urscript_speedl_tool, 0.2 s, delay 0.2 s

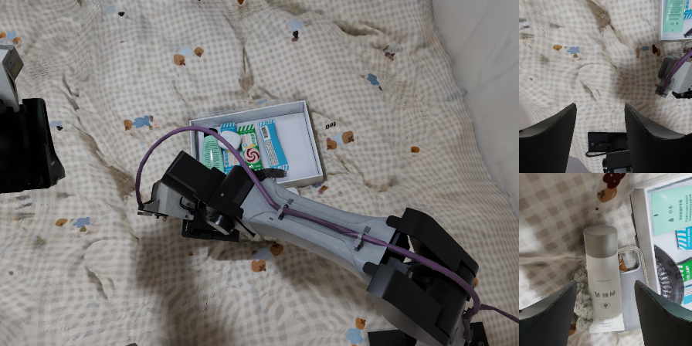R -78 735 195, -31 94 17, 10 -15 98, 56. L -295 470 187, -4 87 49, 100 1 7, 47. Camera 810, -2 93 36, 100 2 0

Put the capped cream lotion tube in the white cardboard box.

speedl(in_tool([-0.016, 0.001, 0.018, 0.00, 0.00, 0.00]), a=5) # right
rq_move(94) # right
speedl(in_tool([0.000, 0.000, 0.000, 0.00, 0.00, 0.00]), a=5) # left
rq_move(119) # left
